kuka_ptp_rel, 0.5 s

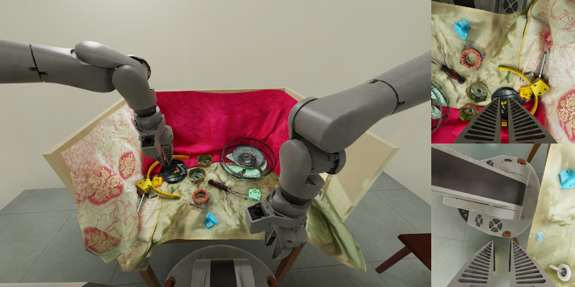R joints 44 -46 -121 -151 89 -69 -3, 100 -139 106, 0 0 -100, 98 18 0, 28. L joints -51 63 121 -119 12 -24 -70, 360 215 225, 28 1 -96, -17 99 -3, 10. Base. Camera -118 25 614, 84 0 -54, -1 -100 0

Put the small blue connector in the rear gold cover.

R: GRIP(28.1)
L: GRIP(10.7)
SET_base({forward 24.4, left -0.8, turn_left -0.12})
